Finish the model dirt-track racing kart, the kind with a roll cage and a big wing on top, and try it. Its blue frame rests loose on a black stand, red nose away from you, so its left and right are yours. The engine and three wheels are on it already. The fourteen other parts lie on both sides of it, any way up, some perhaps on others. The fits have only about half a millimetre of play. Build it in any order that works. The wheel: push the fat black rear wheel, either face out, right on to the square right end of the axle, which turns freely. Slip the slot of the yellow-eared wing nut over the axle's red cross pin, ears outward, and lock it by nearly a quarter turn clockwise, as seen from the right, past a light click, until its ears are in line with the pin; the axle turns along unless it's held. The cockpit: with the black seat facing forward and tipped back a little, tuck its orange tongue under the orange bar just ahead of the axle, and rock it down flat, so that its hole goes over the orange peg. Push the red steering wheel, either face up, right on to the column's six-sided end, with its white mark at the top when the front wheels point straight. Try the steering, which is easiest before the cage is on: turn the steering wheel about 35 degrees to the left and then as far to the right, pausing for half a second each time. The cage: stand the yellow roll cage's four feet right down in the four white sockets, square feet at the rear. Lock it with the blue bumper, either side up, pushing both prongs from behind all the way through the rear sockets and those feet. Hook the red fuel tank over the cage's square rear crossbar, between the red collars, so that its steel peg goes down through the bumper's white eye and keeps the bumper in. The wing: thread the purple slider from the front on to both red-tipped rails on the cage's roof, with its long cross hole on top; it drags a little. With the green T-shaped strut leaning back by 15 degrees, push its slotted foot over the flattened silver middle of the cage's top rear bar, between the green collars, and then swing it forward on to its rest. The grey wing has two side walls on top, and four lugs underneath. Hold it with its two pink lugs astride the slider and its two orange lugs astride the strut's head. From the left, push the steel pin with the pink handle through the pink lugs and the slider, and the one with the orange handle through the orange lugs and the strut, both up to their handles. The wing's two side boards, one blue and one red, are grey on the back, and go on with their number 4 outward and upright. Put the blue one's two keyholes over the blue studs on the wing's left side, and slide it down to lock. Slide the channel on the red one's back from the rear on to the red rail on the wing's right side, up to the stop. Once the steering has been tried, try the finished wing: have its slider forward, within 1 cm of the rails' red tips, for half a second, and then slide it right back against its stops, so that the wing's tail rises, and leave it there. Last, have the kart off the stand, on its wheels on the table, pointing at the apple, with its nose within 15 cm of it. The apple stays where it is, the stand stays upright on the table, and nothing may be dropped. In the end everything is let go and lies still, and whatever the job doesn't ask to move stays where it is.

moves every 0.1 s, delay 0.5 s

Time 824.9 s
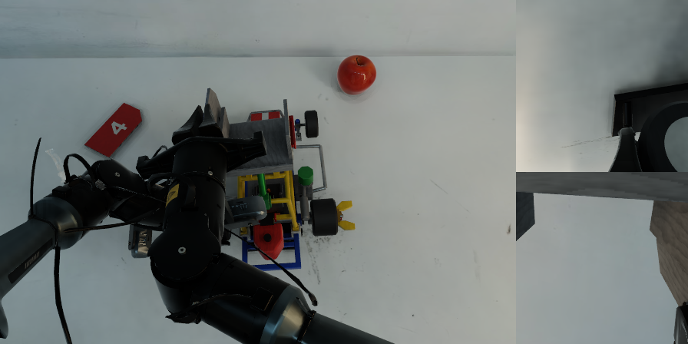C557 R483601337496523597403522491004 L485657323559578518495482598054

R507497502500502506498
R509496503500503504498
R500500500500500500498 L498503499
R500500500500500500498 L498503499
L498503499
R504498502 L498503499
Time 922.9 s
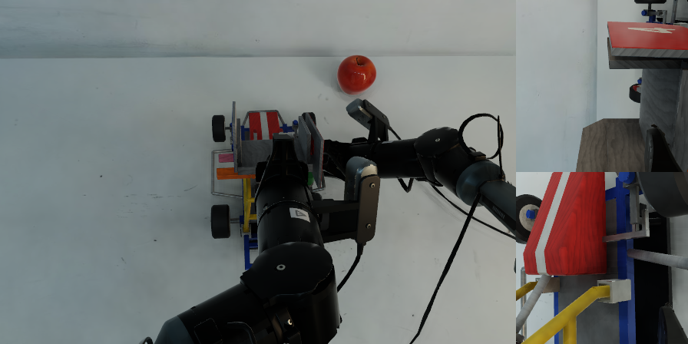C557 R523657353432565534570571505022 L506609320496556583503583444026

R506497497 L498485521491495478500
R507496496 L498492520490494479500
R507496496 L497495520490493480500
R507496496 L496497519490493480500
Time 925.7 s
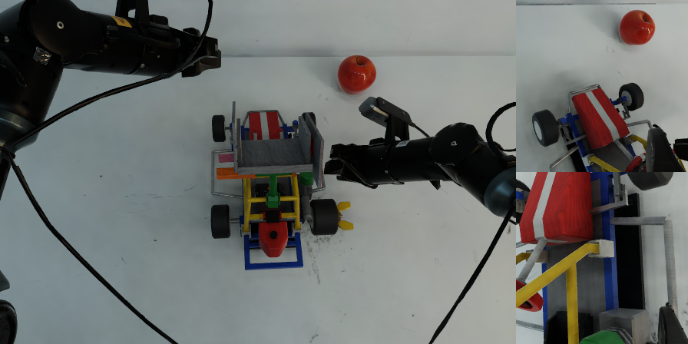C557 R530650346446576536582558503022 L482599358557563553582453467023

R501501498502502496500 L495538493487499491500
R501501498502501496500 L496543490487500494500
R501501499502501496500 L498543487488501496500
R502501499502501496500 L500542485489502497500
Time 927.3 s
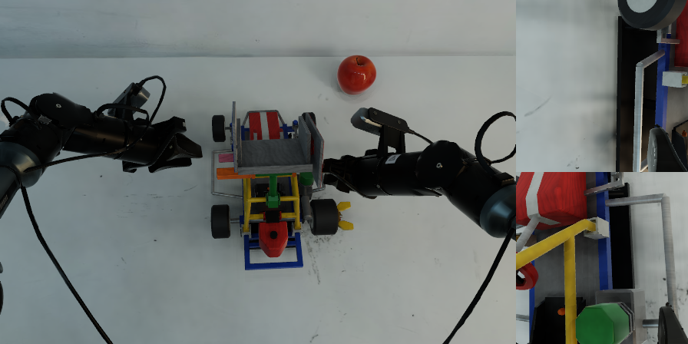C557 R530649341455579542588548504022 L473644348569568525570428504022

R500500500 L507508489498503500500
L507508489498503500500
L506505492
L506503494
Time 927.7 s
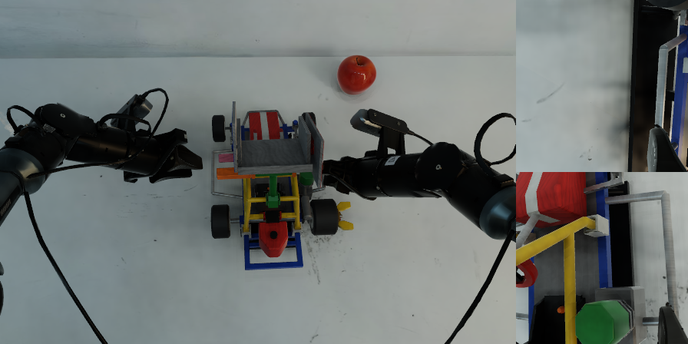C557 R530649341455579542588548504022 L473646346569569523570429505022

L506502495
L505502495
L505501495
L505501495
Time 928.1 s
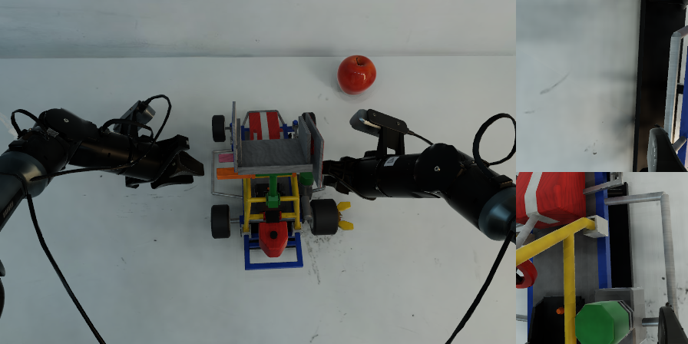C557 R530649341456579542588547504022 L474649344569570521570429505022

L505501496
L504500497
L502499499
hold
hold
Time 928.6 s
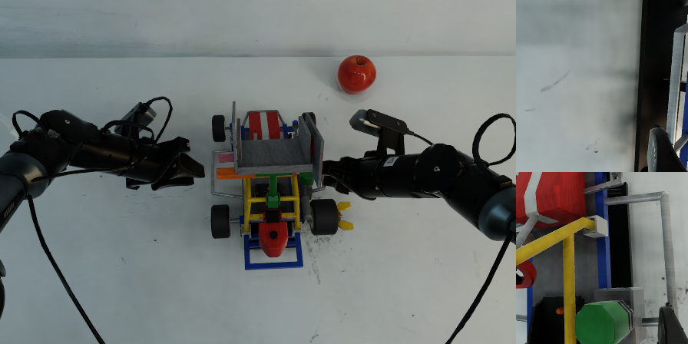C557 R530649341456579542588547504022 L474649343569570520571429505022

hold
hold
R497506503501499499500 L504504502
R494510506 L508508503
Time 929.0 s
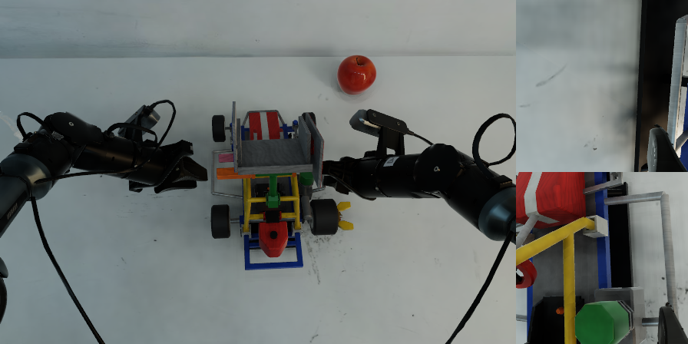C557 R530649341456579542588547504022 L475650342569570519570429504022

R492513507 L511510503
R492514507 L510512503
R494511507 L508511503
R494508507 L506509503
R495508507 L506508503
R494508507 L506507504
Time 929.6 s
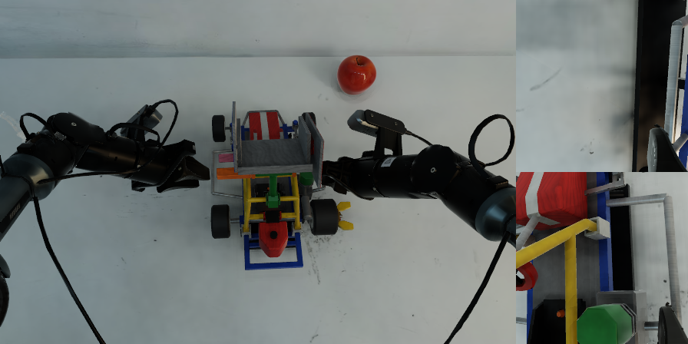C557 R529650342457579543589546504022 L476650343569569520570429504022

R494508507 L506507504
R495506506 L505506504
R496504505 L503503503
R497502504 L501502503
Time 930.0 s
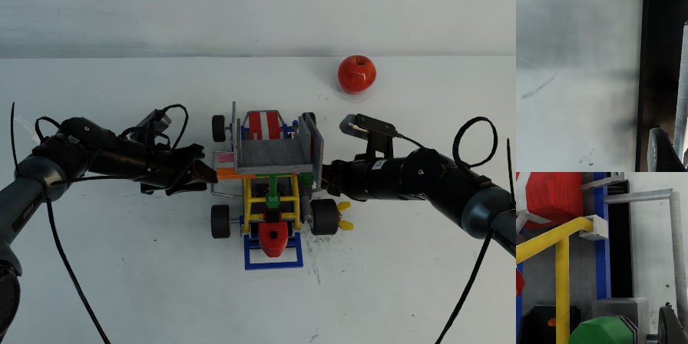C557 R528654343457580543589545505022 L479653343569570519570429504022

R497501504 L501501503
R497501503 L501501502
R498502503 L500501502
R498502502 L500501502
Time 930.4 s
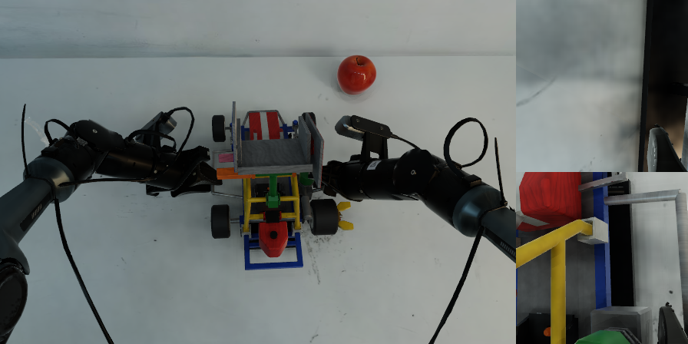C557 R527656344457580543589545505022 L481655344569570519570429505022

hold
hold
hold
R500500500500500500479 L500500499501500500477
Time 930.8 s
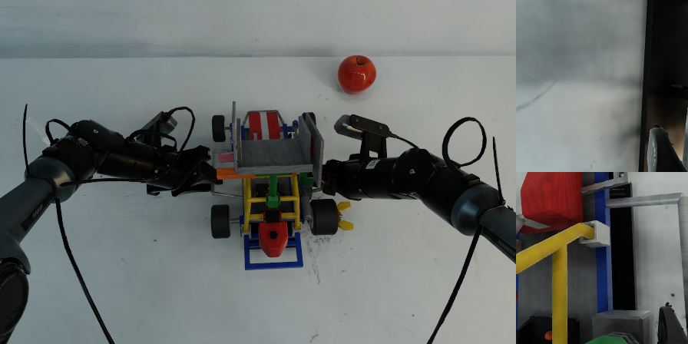C557 R526656344457580543589545505022 L481655344569570520570429504022

R500500500500500500479 L500500499501500501478
R500500500500500500492 L500501499500500501492
R501500499500500500495 L500501498500500500494
R501500500500500500495 L500501498500500500494
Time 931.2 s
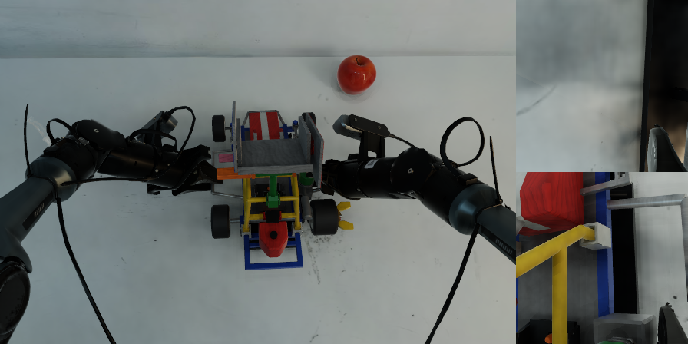C557 R526657345457579543589546505022 L481655345569570520570429504022

R501500499500500500495 L500501498500500500494
R500500499
hold
hold
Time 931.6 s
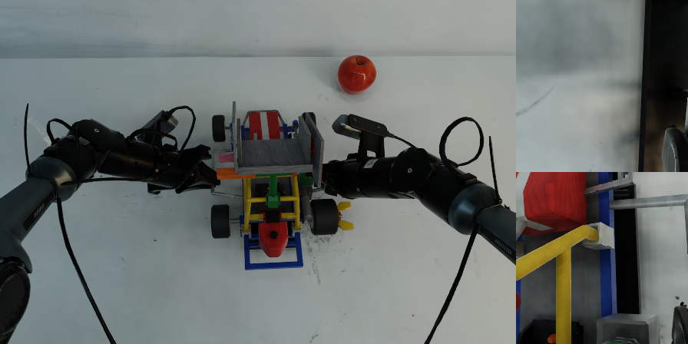C557 R525656345457579543589546505006 L481655345569569520570429504006

hold
hold
R501494500 L500494500
R500488500 L499488501
R500478499 L499478501
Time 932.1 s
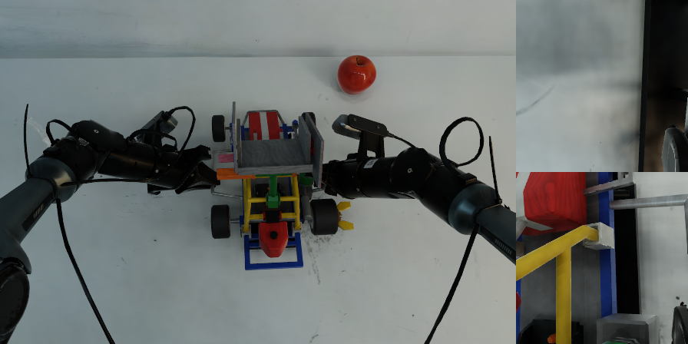C557 R525656345456579543589546506006 L481655344569569521570429504006

R500469499 L499468501
R506458500 L506457501501499500494
R513447503503499500495 L513447502503499499494
R527451508505498500495 L526450506505497499494
R537459510506497500495 L537458506506497498494
R534470509505497500495 L534469506505497498494
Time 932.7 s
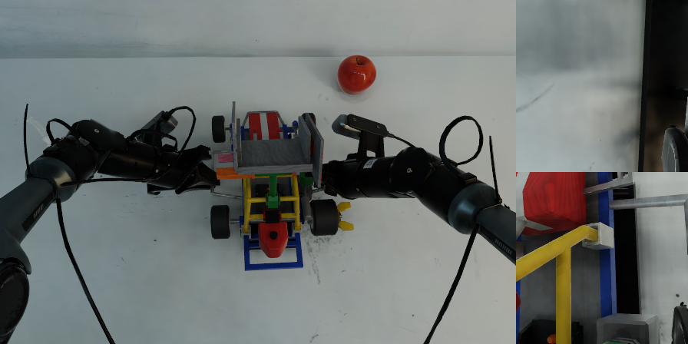C557 R525656344457580541589545504006 L481655344568570520571430505006

R536476510505497501495 L536474506505497498494
R538476510506497501495 L538475507506497498494
R534477510506497501495 L534475507506497498494
R537477510506497501495 L537476507506497498494
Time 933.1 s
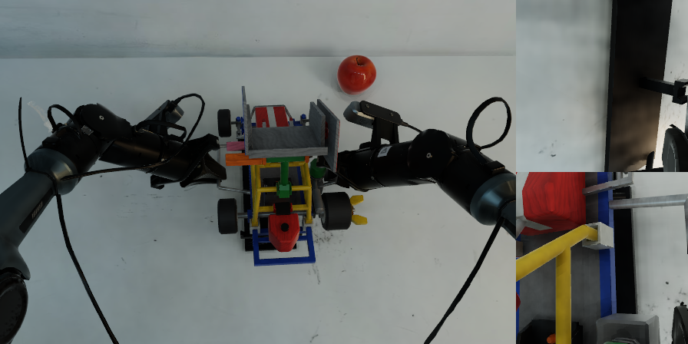C557 R530648343457582538589545504006 L486647343568571518571430508006

R539477510506497501495 L539476507506497498494
R534478510506497501495 L534477507506498498494
R535480510505497501495 L536479507506497498494
R537481510505497501495 L538480507505497498494
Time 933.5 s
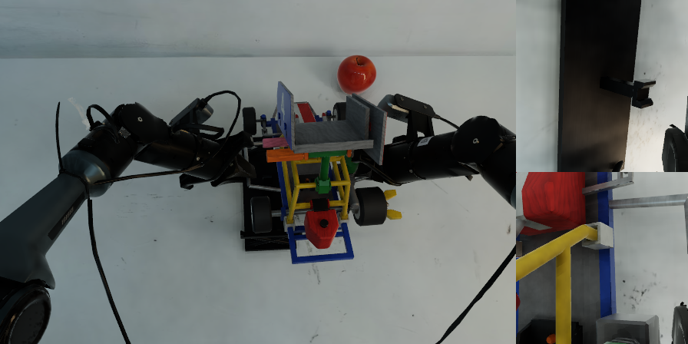C557 R542647344455582536589545507006 L498645342567572520571431511006

R533481509505497501495 L533480507505498498494
R535481509505497501495 L536480506505497498494
R537481509505497501495 L538480506505497498494
R533481509505497501495 L533480507506497497494
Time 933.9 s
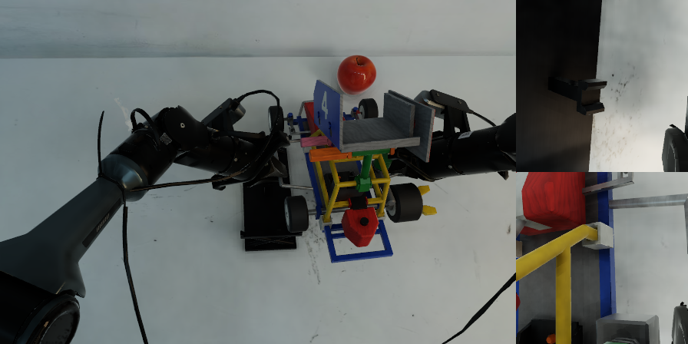C557 R554646346454581536589545510006 L510644342566572523571431512006

R535482509505497500495 L536481506506497497494
R538483509505497501495 L538482506506497497494
R533483508505498501495 L534482506505498498494
R532492507505498501495 L533491506505498498494
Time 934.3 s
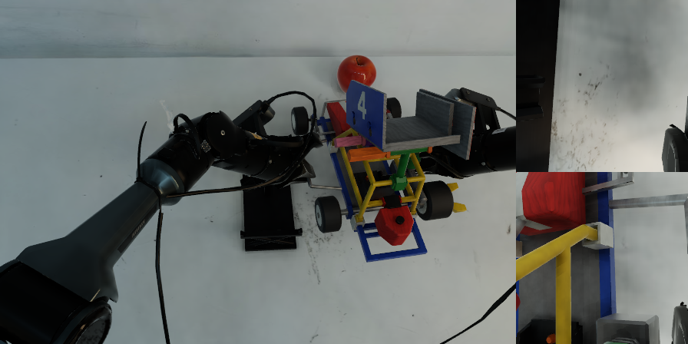C557 R567646347453581534588546513006 L523645342565572525571431515006

R531501508505498501495 L531499506505498498494
R521498507505498501495 L522497506505498498494
R512505507505499501495 L512505506505499498494
R505509507505500500495 L505509508506500498494
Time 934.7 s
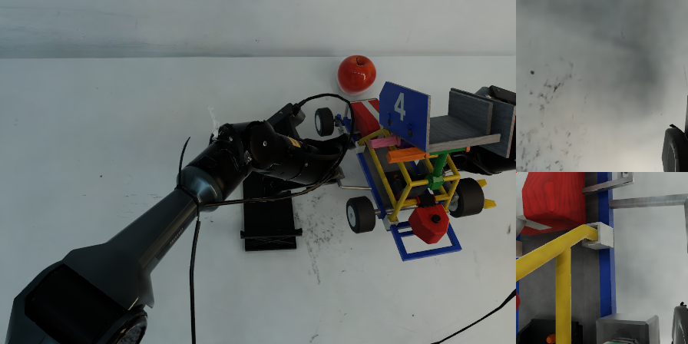C557 R577647349452581533588546516006 L533646342564572527570431516006

R501509508506500500495 L501509510506500498494
R501509507505500501495 L501509509506500498494
R500506507505500501495 L501506509505500498494
R501500508505500500495 L501501510506500497494
